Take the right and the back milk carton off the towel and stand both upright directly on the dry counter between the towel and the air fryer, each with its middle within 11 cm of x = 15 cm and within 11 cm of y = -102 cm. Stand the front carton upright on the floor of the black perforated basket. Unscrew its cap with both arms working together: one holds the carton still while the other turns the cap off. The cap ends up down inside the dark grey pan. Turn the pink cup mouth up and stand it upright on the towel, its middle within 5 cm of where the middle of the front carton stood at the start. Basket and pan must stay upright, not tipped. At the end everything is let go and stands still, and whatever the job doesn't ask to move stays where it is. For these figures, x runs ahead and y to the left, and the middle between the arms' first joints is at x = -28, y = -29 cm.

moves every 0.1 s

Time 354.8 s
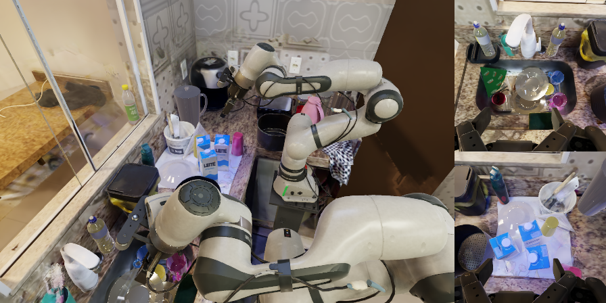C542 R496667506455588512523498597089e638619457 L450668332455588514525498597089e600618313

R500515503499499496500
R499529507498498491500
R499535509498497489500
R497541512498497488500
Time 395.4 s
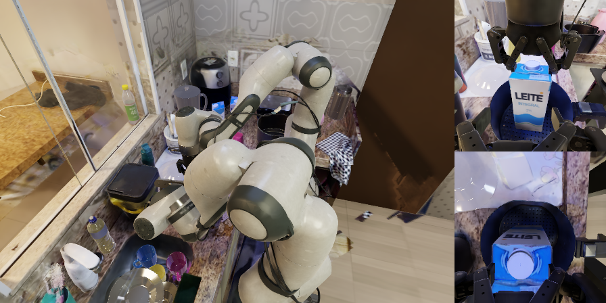C542 R466717443502600498596497471070e566591465 L460712424518554582598495482089e523592331

R491518499502502503490 L503517505504502499500
R492515498502501502490 L503518506505503499500
R495508497502501503490 L503519506505503499500
R499509497502501502490 L503520506505503499500
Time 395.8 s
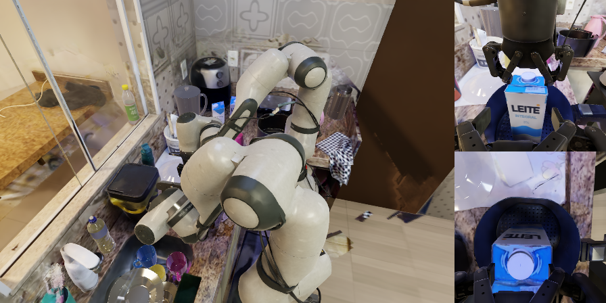C542 R466722442501600498596498471070e563592465 L461715427521548585597497477089e520594337

R501510498502501502490 L502519505505503499500
R503510500502501501490 L501518504506504499500
R504510500502502501520 L500517502506504499500
R505510500502502501520 L500516500506503499500
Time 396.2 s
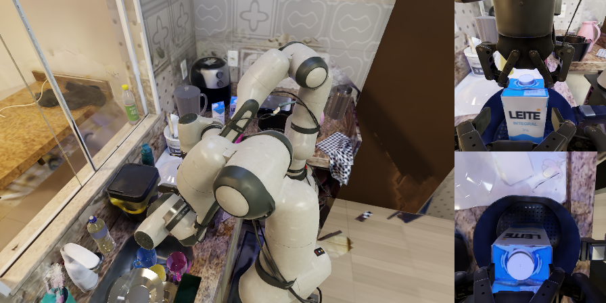C542 R466723441500600498596499471073e564592465 L462717430526540588596499472089e516597344

R505509500502502500520 L500516500506503498500
R504507500502501500512 L501514499506503498500
R501494498496501502500 L500513498503502498500
R500486498492501504500 L500512497
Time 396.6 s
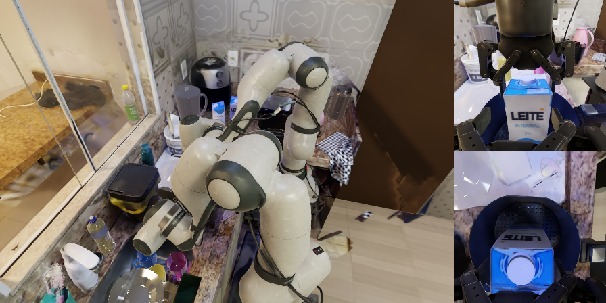C542 R467724441499600496595499470089e564592465 L462719431529534589595501469089e512600349

R501481498489501504500 L500509497
R504480503490500504500 L501507497
R506482505492500504500 L502506497
R507485504494500503500 L502506497
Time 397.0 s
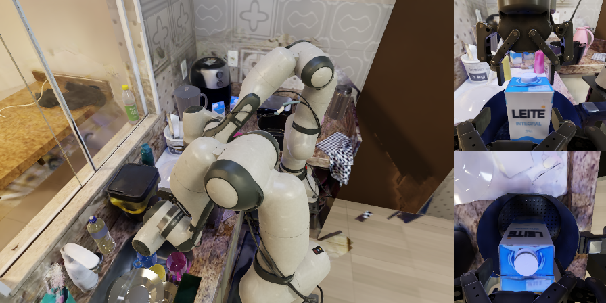C542 R466718442495599485595500469089e570591465 L462720431529534589595501469089e511600350

R508488503495499502500 L503505497
R508491500496499501500 L502503498
R508494501 L502502498
R509497502 L502501499
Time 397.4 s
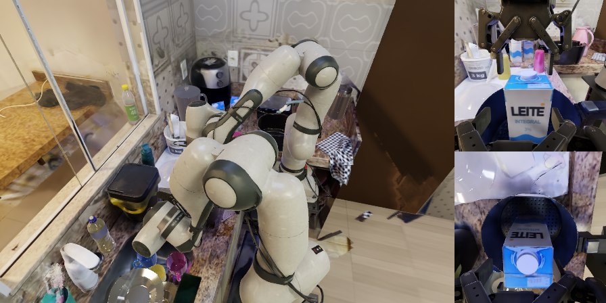C542 R466716444492598482595502469089e573591465 L462721431529534589595500469089e511601350

R509498503 L502500499
R509499501
R508499498
R507498497
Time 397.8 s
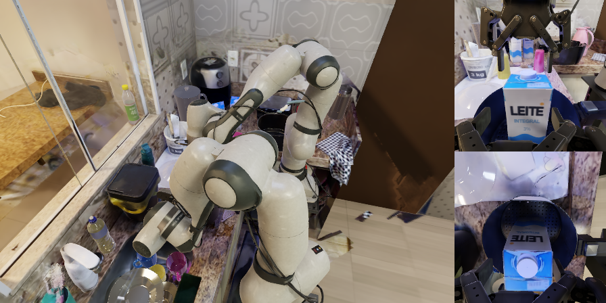C542 R467716446492598481595502469089e574590465 L462721430529534589595499469089e511601350

R507498496
R507499496
R507499496 L501498500
R506499496 L501498500
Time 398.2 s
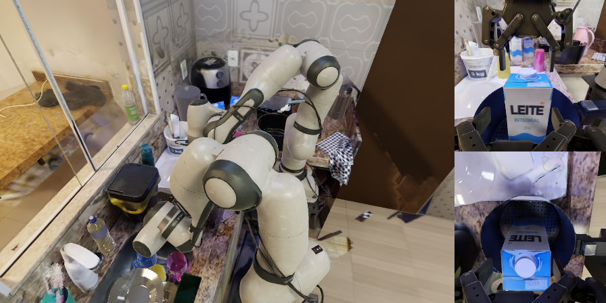C542 R468716445493598481595501470089e575590465 L462722430529535589595499469089e511601350

R504499497 L501498500
R502499498 L501498499
hold
hold
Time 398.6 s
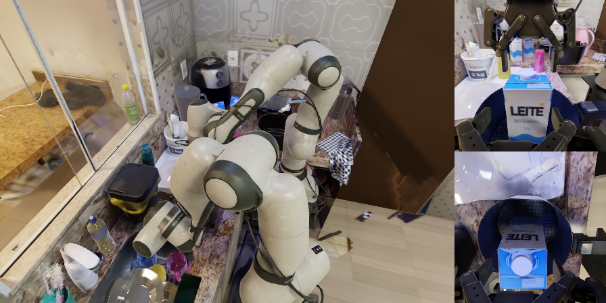C542 R469715444494598481595500470089e575590465 L462721430529535589595499470089e511600350

hold
hold
hold
R500500500500501500463 L504502502
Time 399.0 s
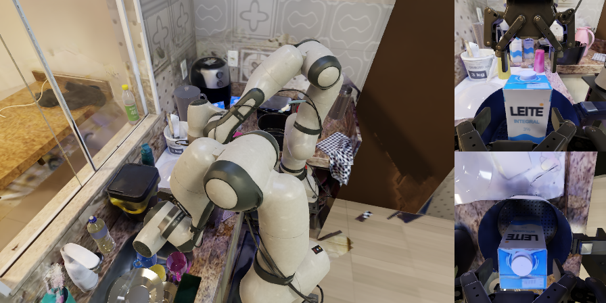C542 R469715444494598481595500470088e575590465 L463721430529534589595499470089e511600350

R500500500500501500463 L508503505500499500500
R499500500500501500466 L509505510
R499500500500500500477 L508506515
R499500500500500500487 L505506519
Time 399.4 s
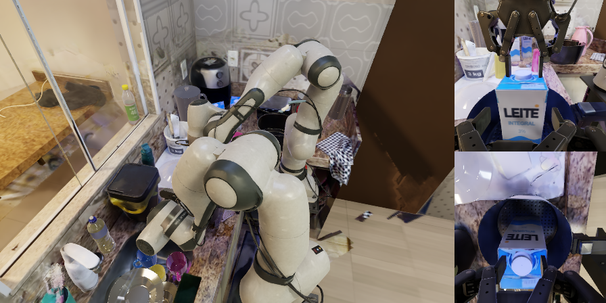C542 R469715444494598481595500470054e575590465 L465722432530535589595498469089e512600350

L504506520
L502508520
R499500499 L501509520
L500510519
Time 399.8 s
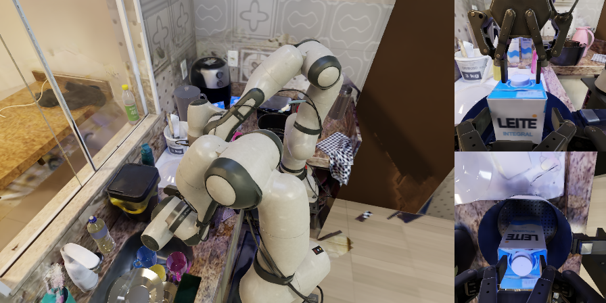C542 R469715444494598481595500470052e575590465 L468722436529535589595498469089e512600351

L499512518
L497512516
L497511515
L497510513
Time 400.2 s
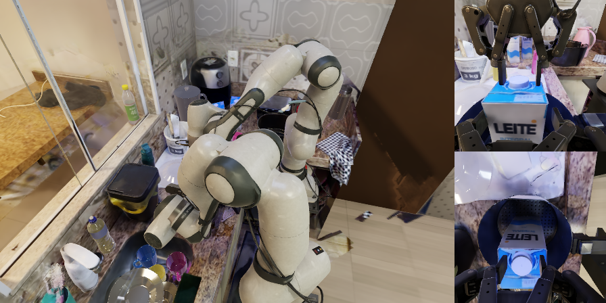C542 R469715444494598481595500470052e575590465 L469723439529535589595498470089e513601352

R499499499 L497510512
L497509510501500502460
L497509509501500502460
R499499499500500500460 L498509508501500502460
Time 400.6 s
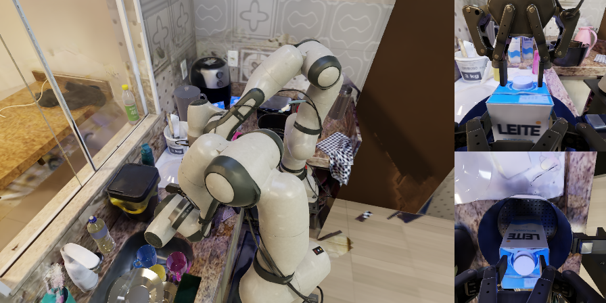C542 R469715444494598481595500470051e575590465 L468723439528535590596498471074e513601353

R499499500500500500460 L499509507501500502460
R499500500500500500460 L499508505500501502460
R500501500500500499461 L499508504500501502460
R499502500500500500467 L500507503500501502460
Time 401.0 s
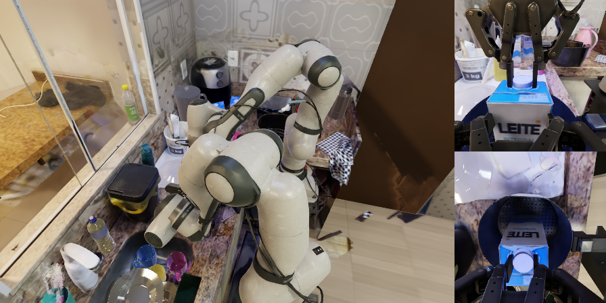C542 R468715444494598481595500470033e575590465 L468723439528534590596498471070e512601353

R499502500500500500467 L500507503
R499502500500496501467 L500507503
R499502500501491502490 L500507503
R499502500501483503490 L500507503
R499502500502476504490 L500507503
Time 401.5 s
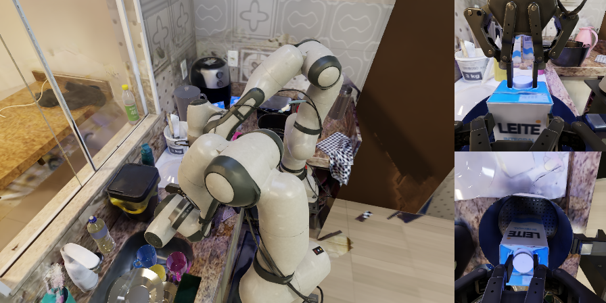C542 R468715444494598480597501477033e575590466 L468723439528534590596498471070e512601353

R499502500502470506490 L500507503
R499502500502465507490 L500507503
R499502500503460508490 L500507503
R499502500503457508490 L500507502
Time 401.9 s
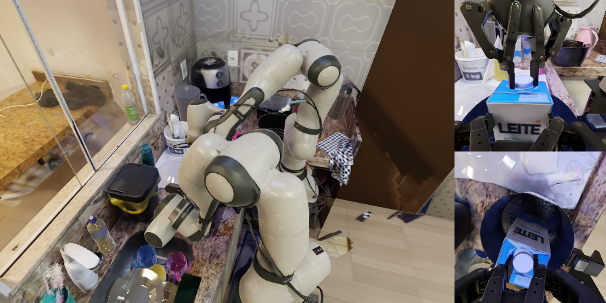C542 R469715444494598480599508510033e575590466 L468723440528534590596498471070e512601353

R499502500504454509490 L500507502
R499502500504451510490 L500507502e501505511
R498501500504448510490 L500507502e501505512
R498501500504446511490 L500507502
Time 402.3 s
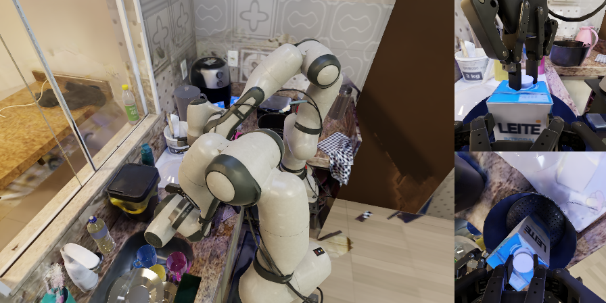C542 R469715444495598480582516554033e575590467 L468723440528535590596498471070e513601353

R498501500504447511490 L501506502
R497501500504448510490 L501506502
R497500500504455509490 L501506502
R497499500503461508490 L501506502
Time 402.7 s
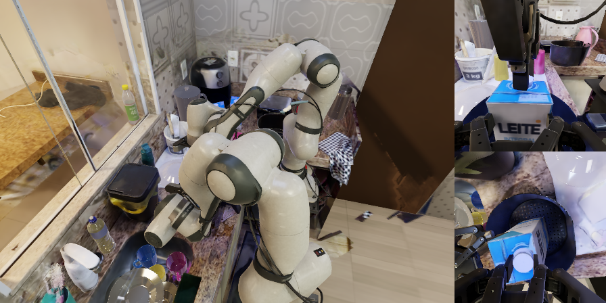C542 R469715445495598480547520586033e575590468 L468723440528535590596498471070e513601354

R497496500503466507490 L501506502
R497494500503467507490 L501506502
R497489501503469507490 L501506502
R498486501503471506490 L501506502
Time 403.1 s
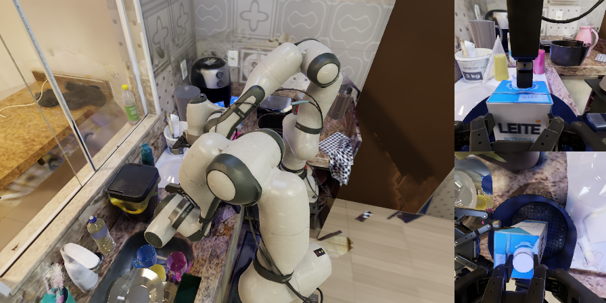C542 R469714445495598480518520596033e576590469 L468723440528535590596499471070e513601354

R498485501502477505490 L501506502
R498483501502483504490 L501506502
R498483501501487504490 L501506502
R498483502501490504490 L501506502
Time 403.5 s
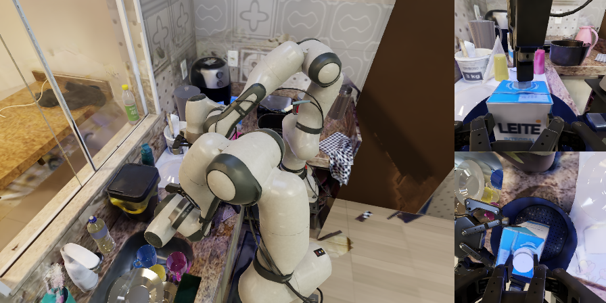C542 R468711445495598480503520598033e577590469 L468723440528535590596499471070e513601354

R501484504501491503490 L501506502
R503486506502491502490 L500506502
R503488506502492501490 L500506501
R503491505502494501490 L500506501
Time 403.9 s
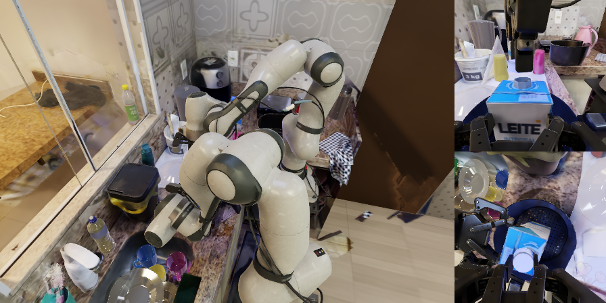C542 R468708445495598480497520598033e579590470 L468723440528535590596499471070e513601354

R502494505502495501490 L500506501
R502496505502496501490 L500506501
R502497505501496501490 L500506501
R502497505501497501490 L500506501
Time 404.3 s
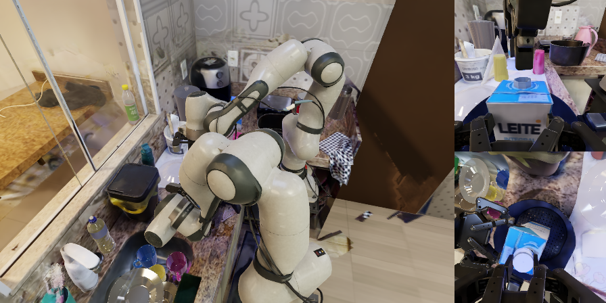C542 R468707445495598480496519598033e579590470 L468723440528535590596499470070e513601354

R502497504 L500506501
R502498502 L500506501
R502499501 L500506501
L500506501
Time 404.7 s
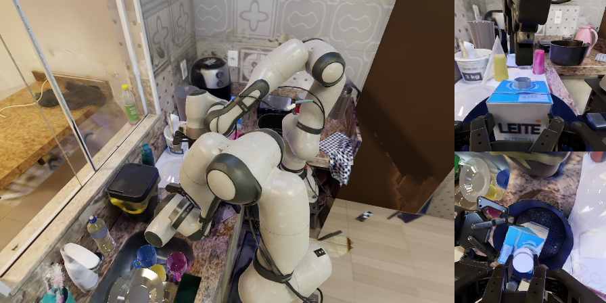C542 R468706446494598481494519598033e580590470 L468723440528535590596499470070e513601354

R502501500 L500506501
R502502500 L500506501
R502502500 L500506501
R501502500 L500506501
L500506501
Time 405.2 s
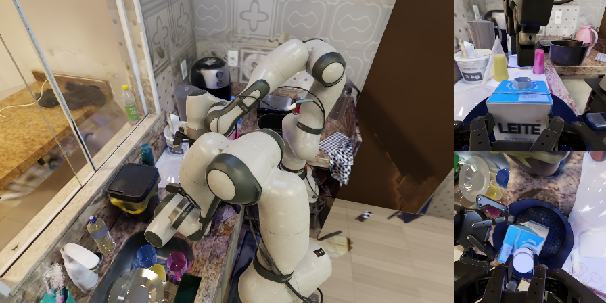C542 R469706446495598481494519598033e580590470 L468723440528535590596499470070e513601354

L500506501
L500506501
L500506501
R508497512501501500490 L500506501
R518495523501503500490 L500506501
R520494525502503499490 L500506501
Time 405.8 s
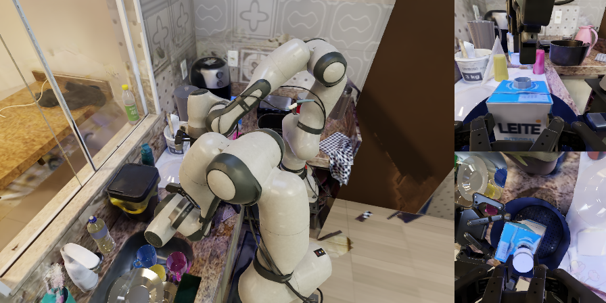C542 R471706449494598482495518598033e583590471 L468723440528535590596499470070e513601354

R526493531502503499490 L500506500500500500519
R529493534502503499490 L500506500500500500519
R533493538502504499490 L500506500500500500519
R527495531501503499490 L499504500500500500512
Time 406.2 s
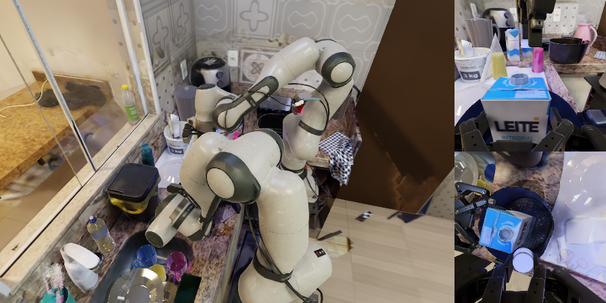C542 R478705458495598483499517599033e591591472 L469726440529536589595500469087e513602356

R528495531501503499490 L497499499
R529497533 L494493500
R531498537502503499490 L495490500
R525498530 L496491499
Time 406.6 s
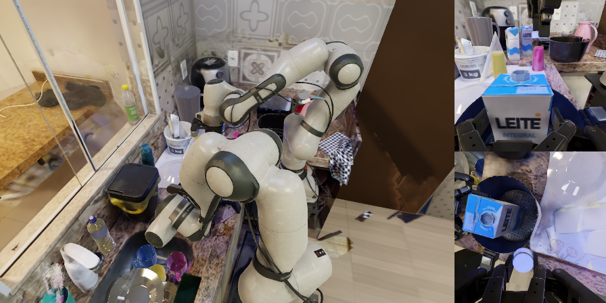C542 R485704468495599484502516599033e600593472 L468726440528536589595500469089e513603357

R526498531502502500490 L499493499
R528498533502502500490 L500494499
R532499538502503499490 L501495499
R526498531502503499490 L501496499
